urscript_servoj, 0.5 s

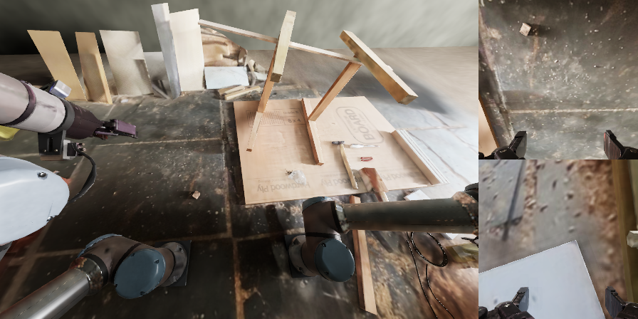R joints -9 -43 74 -131 -76 -189, 71 -1112 42, 22 -19 -96, -98 -5 -21, 87. L joints 72 -126 112 -102 -82 -16, 372 365 435, 46 -1 -89, -1 100 -1, 88. Camera 71 16 771, 51 -5 -86, -5 -100 3
servoj([-0.1613, -0.7569, 1.2991, -2.2836, -1.3213, -3.3000]) # right
rq_move(1) # right
servoj([1.2645, -2.2039, 1.9594, -1.7789, -1.4324, -0.2755]) # left
rq_move(0) # left

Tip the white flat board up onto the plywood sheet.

servoj([-0.1543, -0.7055, 1.2721, -2.3102, -1.3243, -3.2925]) # right
rq_move(0) # right
